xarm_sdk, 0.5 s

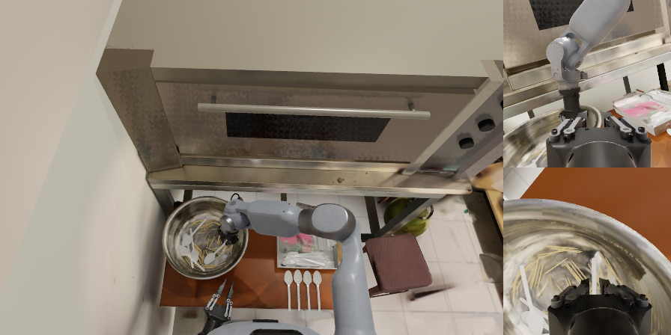R 433 136 24, -6 18 -98, -68 -73 -9, 18. L 247 104 190, 94 -31 -11, -33 -91 -24, 24. Camera 59 50 1316, 50 -1 -87, 1 -100 2
right.set_servo_cartesian([432.9, 136.3, 23.7, -174.6, 9.7, -41.8])
right.set_gripper_position(168)
left.set_servo_cartesian([246.8, 103.7, 190.5, -114.0, -74.7, -85.1])
left.set_gripper_position(226)

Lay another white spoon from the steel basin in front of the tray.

right.set_servo_cartesian([431.6, 138.2, 15.0, -175.0, 9.8, -41.8])
right.set_gripper_position(0)
left.set_servo_cartesian([246.6, 103.7, 190.3, -113.9, -74.7, -85.2])
left.set_gripper_position(233)
